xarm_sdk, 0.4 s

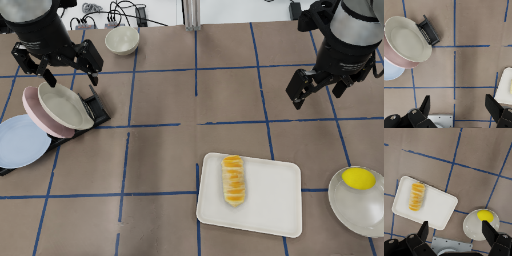R 443 -261 322, -10 -3 -99, 25 -97 1, 88. L 491 253 349, -11 2 -99, 0 -100 -2, 88. Camera 173 -15 785, 42 3 -91, -2 -100 -4
right.set_servo_cartesian([442.6, -261.4, 321.5, 179.6, 6.3, 14.6])
right.set_gripper_position(850)
left.set_servo_cartesian([490.8, 252.6, 349.2, -178.9, 6.3, 0.1])
left.set_gripper_position(850)

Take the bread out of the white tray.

right.set_servo_cartesian([428.0, -236.4, 286.2, 179.7, 5.2, 11.8])
